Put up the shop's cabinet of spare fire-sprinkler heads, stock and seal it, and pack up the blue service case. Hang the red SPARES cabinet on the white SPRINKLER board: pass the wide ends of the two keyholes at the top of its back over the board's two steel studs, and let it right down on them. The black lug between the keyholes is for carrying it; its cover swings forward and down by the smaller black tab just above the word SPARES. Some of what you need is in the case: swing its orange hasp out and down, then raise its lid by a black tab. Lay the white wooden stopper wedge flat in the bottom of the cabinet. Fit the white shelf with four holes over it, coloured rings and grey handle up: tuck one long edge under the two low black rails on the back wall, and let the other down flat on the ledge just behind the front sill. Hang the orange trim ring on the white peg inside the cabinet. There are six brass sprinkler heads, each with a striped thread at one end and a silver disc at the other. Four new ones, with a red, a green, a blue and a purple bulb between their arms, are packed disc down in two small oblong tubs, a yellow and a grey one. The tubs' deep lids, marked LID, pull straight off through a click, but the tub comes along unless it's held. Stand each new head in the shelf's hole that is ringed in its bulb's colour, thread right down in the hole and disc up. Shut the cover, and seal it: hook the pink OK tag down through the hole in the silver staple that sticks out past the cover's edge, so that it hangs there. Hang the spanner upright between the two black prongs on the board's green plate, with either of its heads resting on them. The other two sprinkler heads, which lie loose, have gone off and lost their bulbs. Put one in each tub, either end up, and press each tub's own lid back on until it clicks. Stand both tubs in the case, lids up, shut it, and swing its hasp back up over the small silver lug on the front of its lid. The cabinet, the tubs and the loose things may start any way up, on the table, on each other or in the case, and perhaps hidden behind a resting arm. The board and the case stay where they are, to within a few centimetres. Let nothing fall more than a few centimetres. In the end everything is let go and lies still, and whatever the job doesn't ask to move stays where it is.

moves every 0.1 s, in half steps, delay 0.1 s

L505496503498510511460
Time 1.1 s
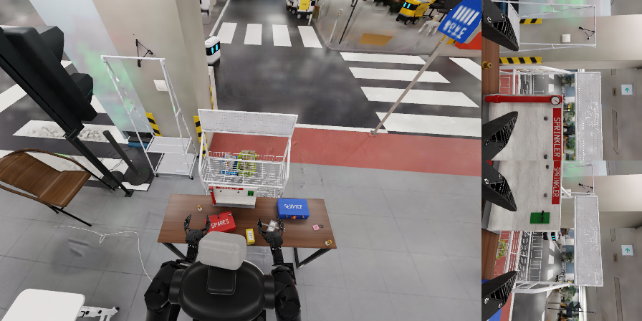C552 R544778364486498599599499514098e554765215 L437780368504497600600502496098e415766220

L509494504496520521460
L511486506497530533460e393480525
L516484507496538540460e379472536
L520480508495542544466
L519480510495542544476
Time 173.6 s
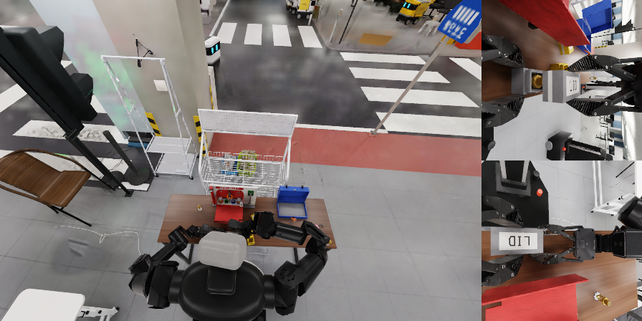C552 R489808336450586503508501600045e592737305 L484826338593536493492501400045e383764278

R502494508
R502494508
R500494508
R500494508
R501496504
hold
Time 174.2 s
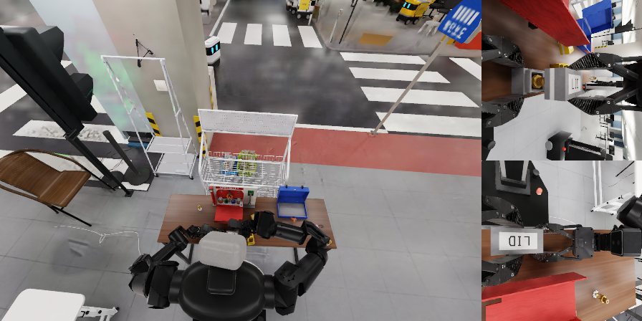C552 R488807337450586504508500600045e592736305 L484826338593536493492501400045e383764278

hold
hold
L500500500500500500519
L500500500500500500519
L500500500500500500517
L500500500500500500509
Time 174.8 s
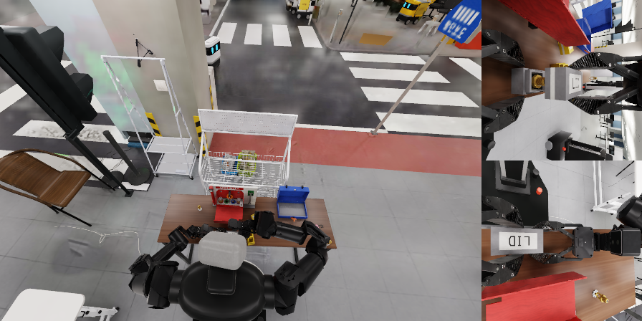C552 R489807337450586504508500600045e592736305 L484826338593536493492501400057e383764278

hold
hold
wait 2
R536494505500496500490 L478492501
R571486508500492500490 L456482503
R611486513500488498490 L444480506
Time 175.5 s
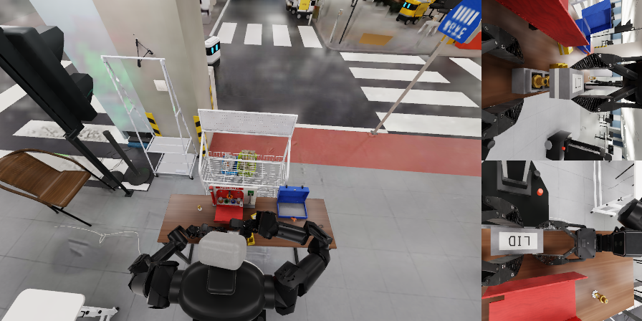C552 R493805338449586503506500600045e596733302 L482825338593536492492500400062e382763278

R625486511500484498490 L447482503
R638496514502486498490 L469490500
R640504514500486498490 L489498498
R635534511497486496490 L499500496
R625558513500488498490
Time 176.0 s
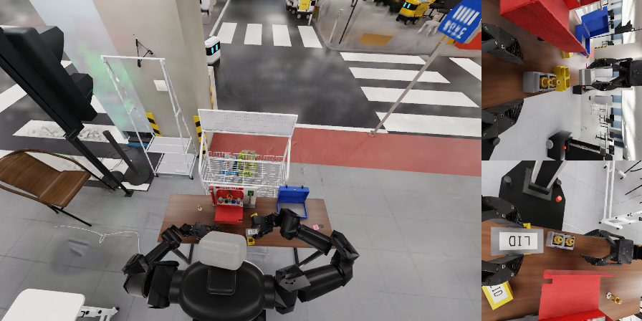C552 R524803341449586496491499600045e611720285 L474822339593536493492501400062e378760277

R607576504498490498490
R598582502495492497490
R559574500496494499490e492532500
R528568498e489536506
R505550493
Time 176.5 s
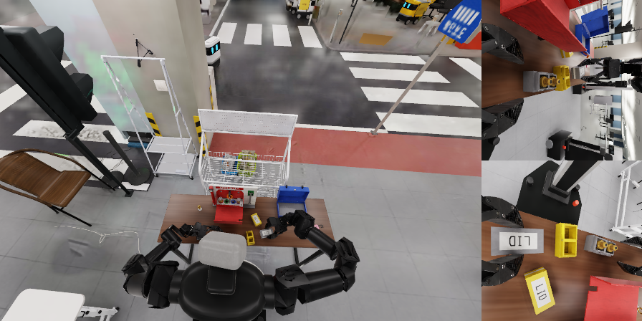C552 R545818344451587492483499598045e612721281 L474822339593536493492501400062e378760277

R503536493
R501520496
R499510494
R499504496
R499504496
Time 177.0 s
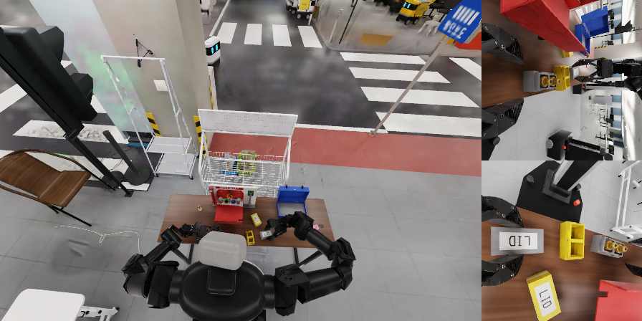C552 R546825344451587491483500598045e611725282 L474822339593536493492501400062e378760277

R499504494
R499504494
R499504496
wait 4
R502500500500500500514 L481488477498494500500
R502500500500500500514 L462474457498488502500
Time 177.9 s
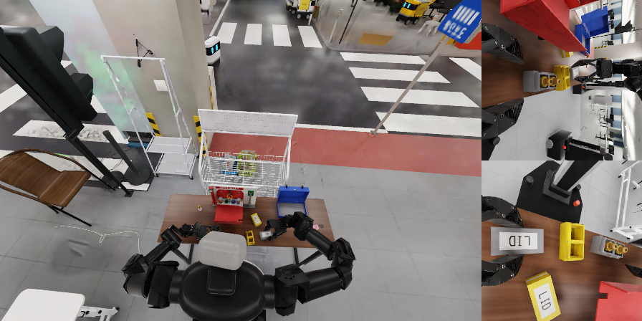C552 R545825343451586491482500598045e611725282 L473821338593536493493501400062e376757276

R502500500500500500512 L437460452497484505500
R500500500500500500506 L424446457497480505500
R511474502500498498500 L416440501497478505500
R524448505 L422440537497478505500
R489446506511486492500 L439450578499480504500
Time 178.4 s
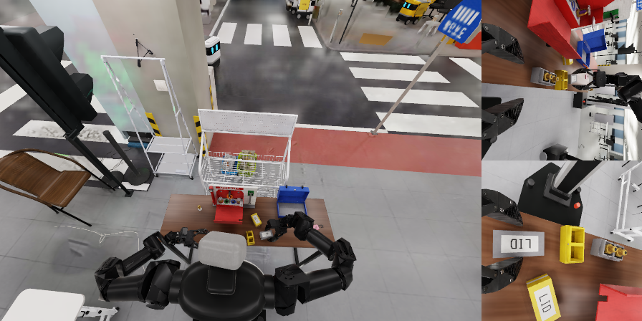C552 R546825342451587489481501598056e611724281 L458811332592538507508498400062e361738268

R447460501519472484500 L454462593499486504500
R402466490522458479500 L469472586500488502500
R389470487523454475500 L475474575502490502500
R378472483525452474500 L487488537
R380472482525452474500 L495494517
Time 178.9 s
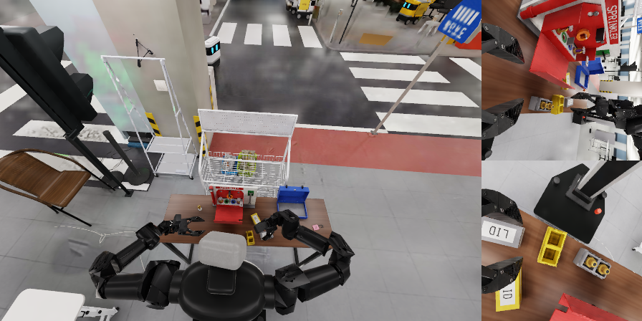C552 R532815342472596494454492588056e607725289 L446801352589541519522497402062e359731271

R379474480523452475500e428546585
R382474482523452475500e411546592
R381478478521454475500
R385478479523452473500
R394478483521456475500
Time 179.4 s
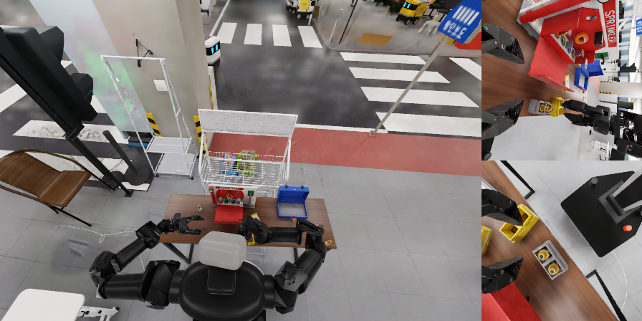C552 R503810338497600509420492560056e587733310 L446801353589541519522498402062e359732272

R408480489520460477500
R429484494517470482500
R446488497513476485500e412458549
R473494499509488492500e449462531
R491494508505496497500
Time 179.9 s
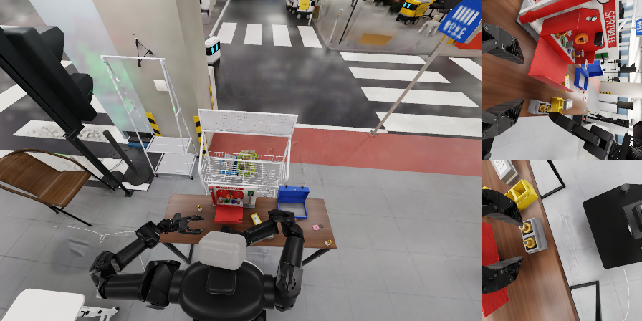C552 R484806334508597523406499535056e562730326 L446801353589541519522498403062e359732272

hold
hold
hold
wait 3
R503518505500500500477
R504538511500500500477
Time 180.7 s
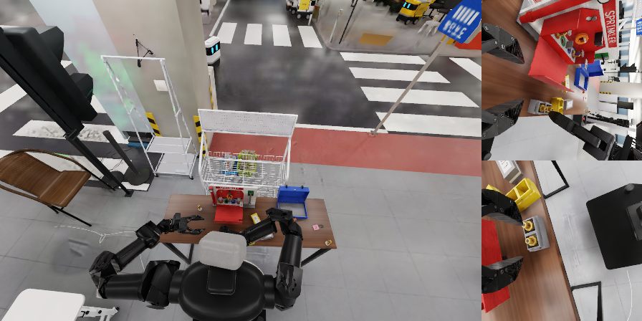C552 R484806335508597525406500534055e560728327 L446801353589541519522498403062e359732272

R510548510500500500482
R510544508500502500492e500502500
R509536506e495498503
R506526509
R505514503
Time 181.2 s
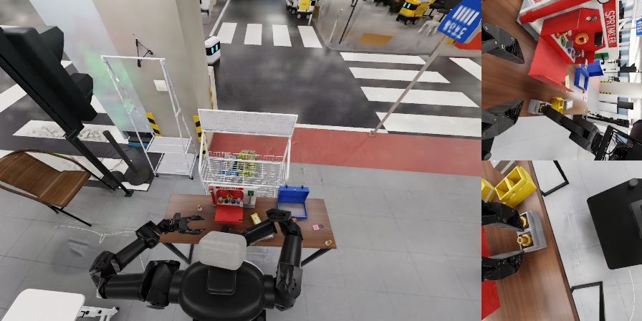C552 R485815338508597525406499534034e560730327 L446801353589541519522498403062e359732272

R504506497
R501504496
R501504496
R501504496
hold
hold
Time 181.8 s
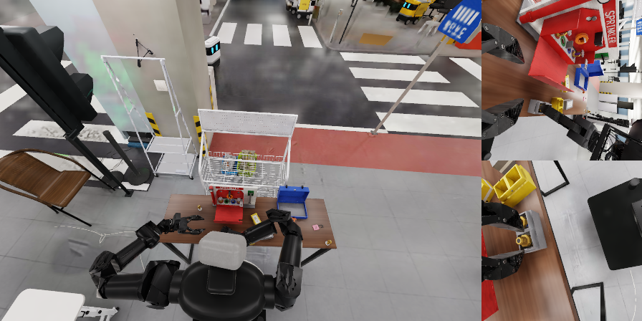C552 R485816338508596525406499534034e560730327 L446801353589541519522498403062e359732272

hold
hold
R500500500500500498465
R500500500500500498465
R500500502500500500474
R500500502500500500485
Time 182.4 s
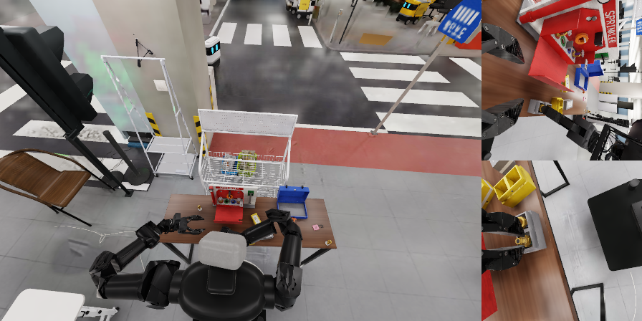C552 R485816338509596525406500534015e559730327 L446801353589541519522498403062e359732272

R502500500500500500485
R502500500500500500485
R502482500
R500464500
R498450502
R497448505
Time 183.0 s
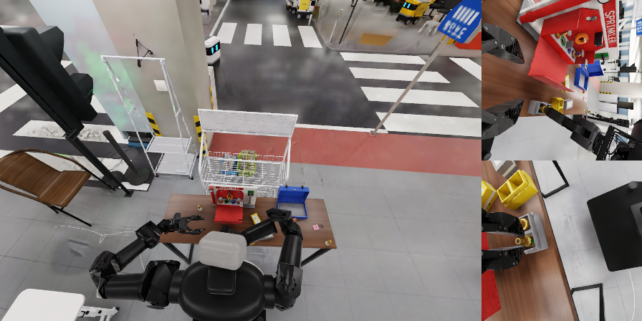C552 R486814337509597524406500534015e560729327 L446801353589541519522498403062e359732272

R497448505
R497448505e499454513
R497466505e498464511
R497484507
hold
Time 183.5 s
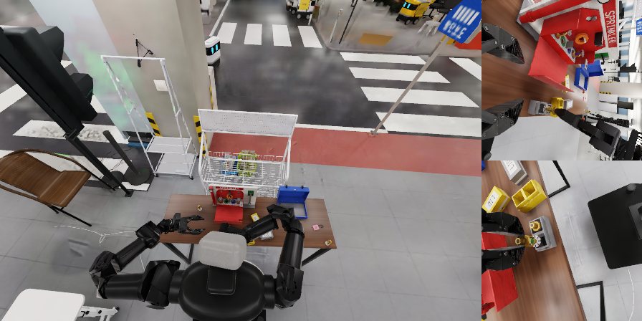C552 R486803338509597524406500535015e561721329 L446801353589541519522498403062e359732272

hold
R498496500
R498496500
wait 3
R506476509496502511490 L528482496502500491484
R512454518492506520490 L556464492505498483484
R521430532487512533490 L587442486508498472487
R522420536484512542490 L603434483509498465494
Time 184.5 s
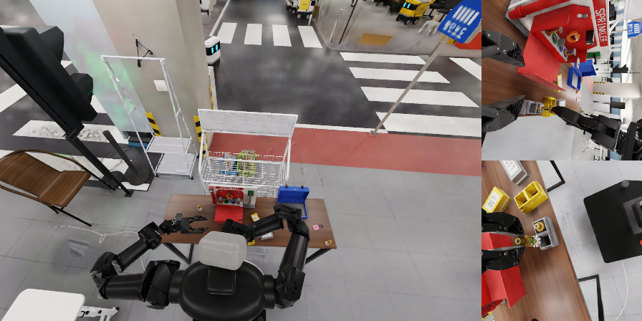C552 R487797340500598520407492537015e570720326 L453796353592533521523498403050e360735271

R530416545484516548490 L607430482507498464500
R530420545482518551490 L603432483507498466500
R532424544483518544490 L583444487506498472500
R529430541485514538490 L565454488506498478500
R521444532490510531490 L532476495504498489500
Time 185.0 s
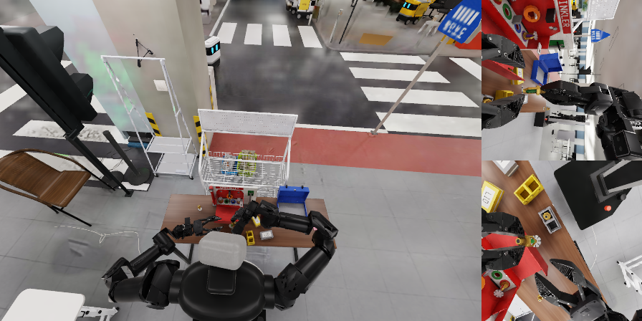C552 R493777349462592506421464550015e596717309 L477781349597506524524498403047e366748268

R520458528491510524490 L512488498
R511480514494506511490
R506494509
hold
hold
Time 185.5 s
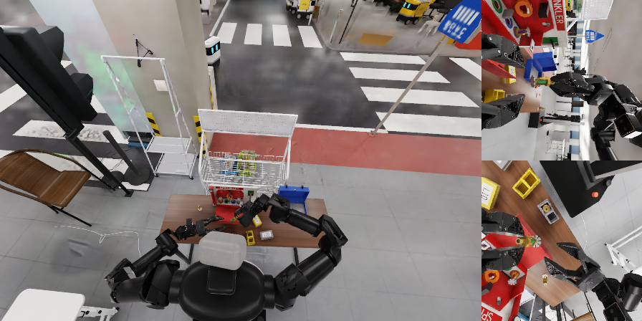C552 R496770353451587504429457556015e601716304 L479779348597503525525498403047e368750267

hold
L520500506
L539500510
L545500509
L539498508
L532500506
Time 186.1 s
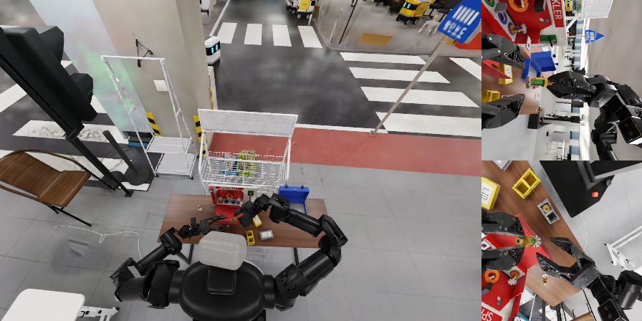C552 R496770353451587504429457556015e601716304 L486779350597502525525498403047e372754269

L527500504
L515502503
L504500501
hold
hold
